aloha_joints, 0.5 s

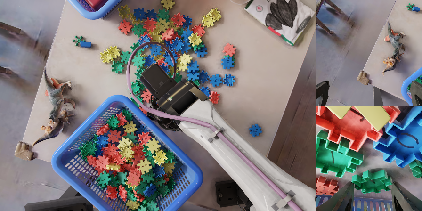R joints 34 125 86 -60 -18 67, 271 -61 19, -30 17 -94, -57 -82 3, 40. L joints 12 73 91 -80 6 12, 271 352 314, 48 1 -88, -1 -100 -1, 90. Camera 350 -29 550, -7 -5 -100, -12 -99 6
[0.218, 1.281, 1.591, -1.391, 0.099, 0.204, 1.00, 0.597, 2.184, 1.498, -1.040, -0.317, 1.178, 0.44]

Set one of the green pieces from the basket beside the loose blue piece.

[0.218, 1.281, 1.591, -1.391, 0.099, 0.204, 1.00, 0.407, 1.896, 1.287, -1.163, -0.286, 0.982, 0.34]
